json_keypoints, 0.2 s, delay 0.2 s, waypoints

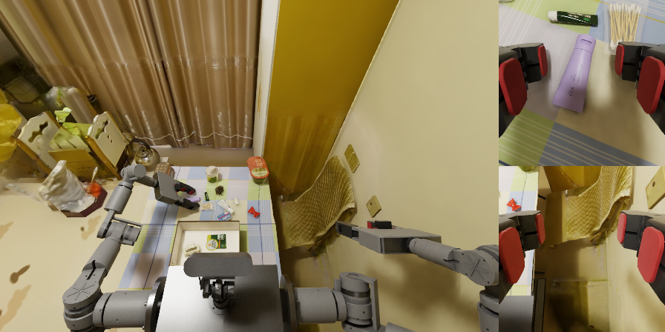R 263 -499 905, 58 1 -81, 0 -100 -1, 106. L 652 245 498, 20 -55 -81, -95 -30 -2, 104. Camera -122 -49 1695, 66 -4 -75, -2 -100 3
{"right": {"points": [193.0, -499.9, 1002.1, 263.2, -436.0, 905.3, 263.1, -562.0, 904.0]}, "left": {"points": [628.1, 311.4, 595.2, 592.7, 226.3, 496.6, 710.6, 263.6, 499.6]}}

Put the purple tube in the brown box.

{"right": {"points": [193.2, -501.1, 1003.1, 263.2, -437.2, 906.2, 263.1, -563.2, 905.0]}, "left": {"points": [627.7, 311.3, 594.1, 603.2, 229.6, 495.5, 700.5, 260.5, 498.5]}}
